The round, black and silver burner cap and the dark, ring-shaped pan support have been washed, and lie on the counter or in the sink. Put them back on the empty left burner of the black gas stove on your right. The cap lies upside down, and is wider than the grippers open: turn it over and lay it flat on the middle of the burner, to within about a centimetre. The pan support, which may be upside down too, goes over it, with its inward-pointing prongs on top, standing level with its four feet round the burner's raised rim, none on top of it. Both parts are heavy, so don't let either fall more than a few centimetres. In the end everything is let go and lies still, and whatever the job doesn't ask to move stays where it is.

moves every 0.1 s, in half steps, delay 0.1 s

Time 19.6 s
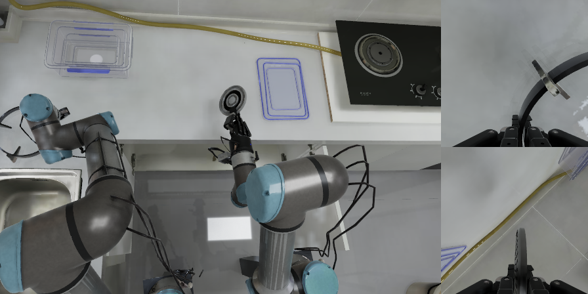C570 R551744368490518598426433505015 L387777359476594524416492447008

R713452568485498400490 L499434504
R715456569481496401490 L499452502
R715460569481494401490 L499468502
R717462571476492401490 L499480502
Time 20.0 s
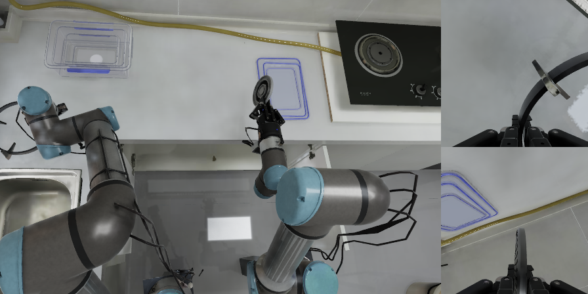C570 R577738377499526597405470507015 L387770359474594523416489447008

R716464573476490401490 L499486504
R716466573474488402490 L499490504
R715466575471486404490 L499492504
R717470578469484405490 L499494504
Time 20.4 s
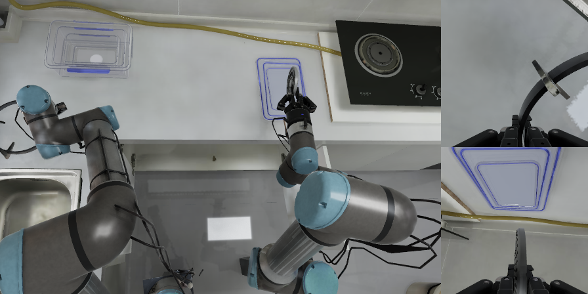C570 R603734386508534594401512505015 L387768359473594523416489447008

R717470578466484406490 L499494502
R716474579464482407490 L499494502
R715476581464480407490 L499496502
R714478585461478409490
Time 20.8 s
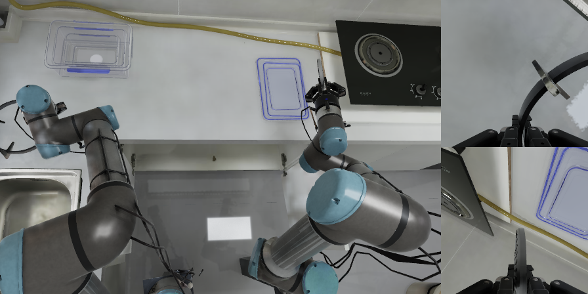C570 R629731395517541589413549494015 L387768359473594523416489447008

R713484587459476410490
R712488591455474413490
R711490593453474414490
R706494597455474421490
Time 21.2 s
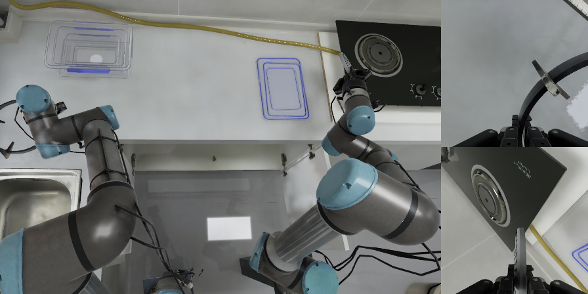C570 R654728406526548584439575476015 L387768359473593523416489447008

R701498600457476428490
R684502600466480444490
R668506601472484457490
R637510593482490473490
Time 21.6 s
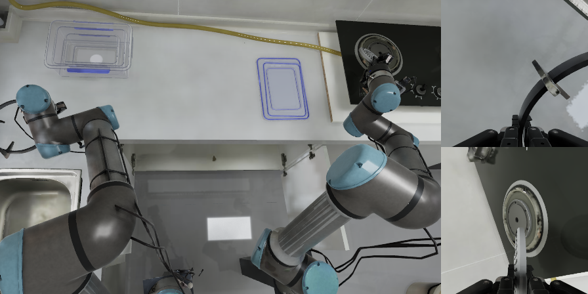C570 R678727418533553578467584457015 L387768360473593523416489447008

R613512585489494484490
R581512566492496491490
R555512548497498495490
R533510532
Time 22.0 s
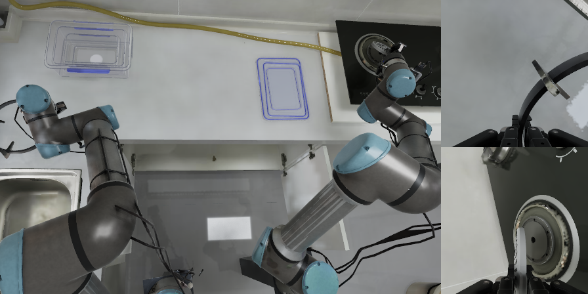C570 R693728428536554576476584451015 L387768360473593524416489447008

R519508519
R509506511
R504504506
R503504503
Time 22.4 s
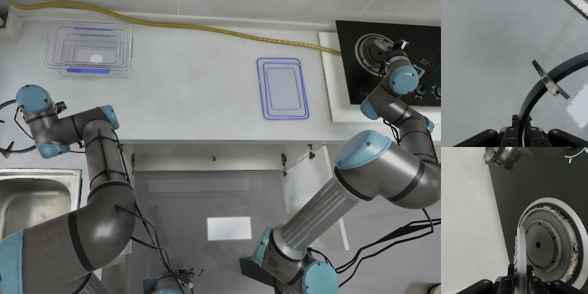C570 R696729431536554576477584451015 L387768360473593524416489447008

hold
hold
hold
hold
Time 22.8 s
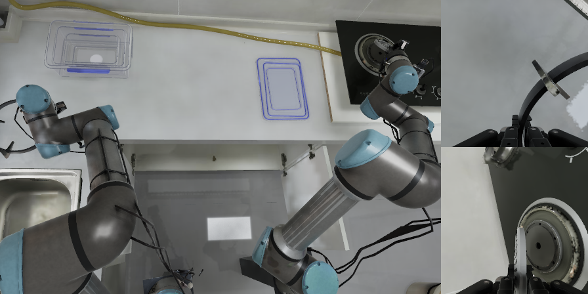C570 R696730431536554576477584451015 L387768360473593524416489447008

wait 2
R501504503 L504492499
R506510508 L506482500
R515524518503500499490 L525456500
R524536529505500497490 L542434500
R532548536508500496490 L577406498504500495492
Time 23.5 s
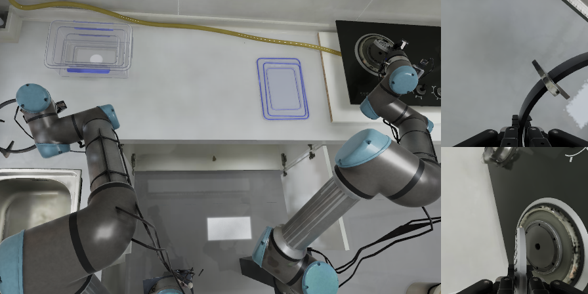C570 R697731432536554576477584451015 L388765360473593524416489447008

R536556542508500496490 L604388497510500491492
R532556536508500496490 L639382496517498482492
R528552530505500497490 L664380496525498477492
R518542521 L683386495529498470492
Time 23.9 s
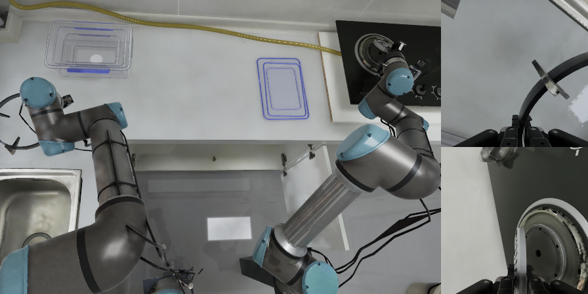C570 R701737437536551578478586454015 L399752360476593527416494446008

R511534512 L694390494535498465492
R504528506497500501514 L702398495536498462492
R502524501495500503509 L709402495538498458492
R499526497487500506516 L713408496538498458492
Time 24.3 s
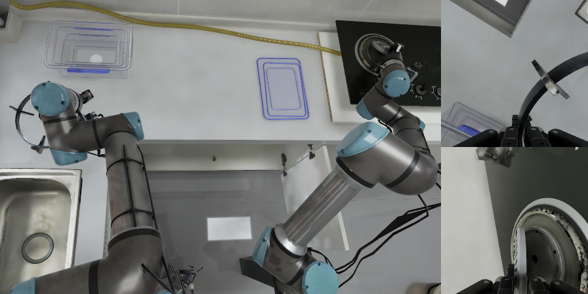C570 R702742439537551578478586454015 L422739360488591540417513446008

R499532497482500509516 L715412495536498455492
R497538495478500509527 L715416495536498455492
R496534494477500511515 L717420495534500455492
R493526489480500510515 L718422493534500455492
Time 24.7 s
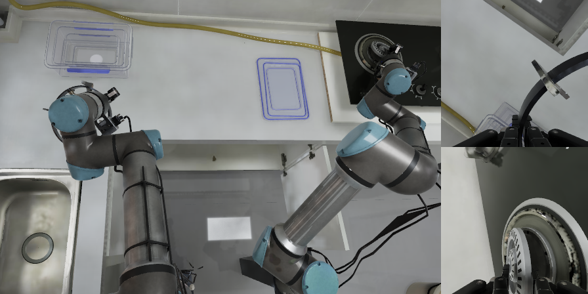C570 R702746438535557575476582449029 L448728360503584554422536449008

R491520484483500507511 L719424494533500452492
R487512477488500504506 L720426492533502452492
R484506471492500504500 L720428492531502451492
R483504469 L722430493531504451492
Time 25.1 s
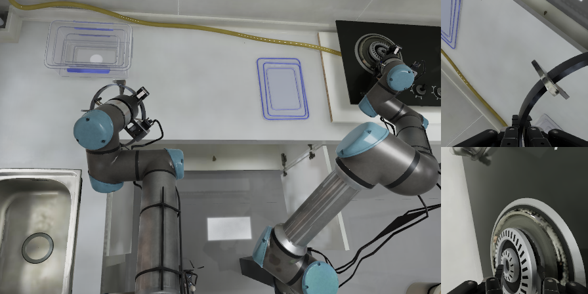C570 R702749436533563570473578443042 L474718359519573565431557456008

R482502471 L722430493529504451492
R488500479 L722432493529506451492
R493498489 L723434491527506450492
R501500503 L723434491527508450492
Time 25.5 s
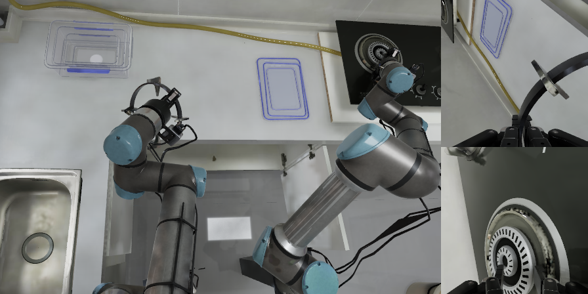C570 R700750433532565569472576442042 L500709359533559574444575465008

R506500513 L721436490526508450492
R510500520 L718438492526508450492
R513504525 L716442493524510449492
R511506525 L703448493522510453492
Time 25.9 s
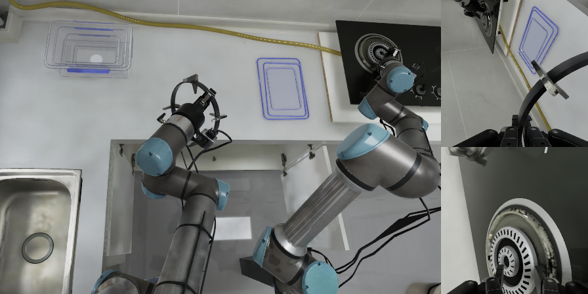C570 R700749434532564569472577442042 L527701358546542578460588476008

R507504522 L693452491521510456492
R502498511 L665460493517510461492
R497492501 L642468493513508467492
R490476486 L607476496510506476492
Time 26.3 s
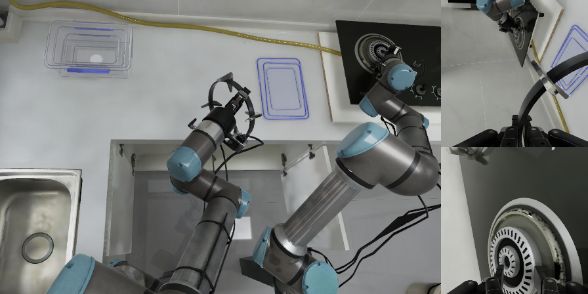C570 R702749436532564569472577442042 L550695358555525579476596486008

R484460473 L577482497508504482492
R481442464 L549490498504504489492
R478434459 L530496500502502494492
R481440462 L515498501
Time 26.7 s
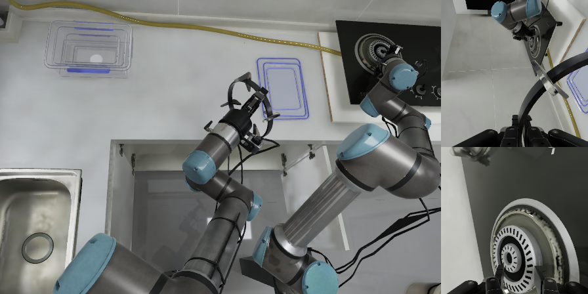C570 R700745434532564569472576442042 L561692357559517579484598490008

R486448468 L508500501
R489464477 L504502501
R492476485 L504502501
R496486492
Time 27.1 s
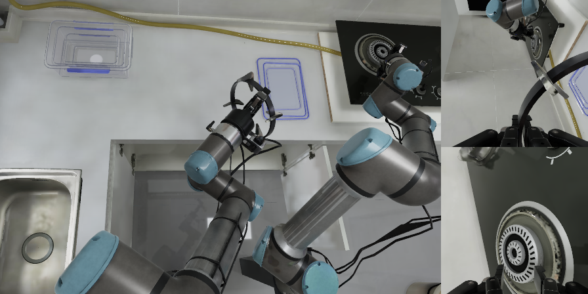C570 R698739430532564569472576442042 L562692357559517579485598490008

R497492495
R499496497
L502504501
L502504501
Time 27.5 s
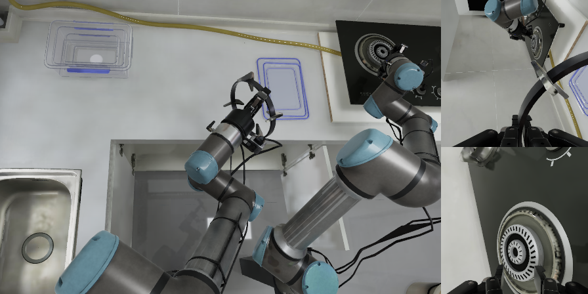C570 R698738429532565569472576442042 L562692357559517579485598490008

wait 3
R495494496500502506500
R492488493498504512500
R474476478496510530500
R457464466494516549500
R430454445488526572500
R409448427484534590500
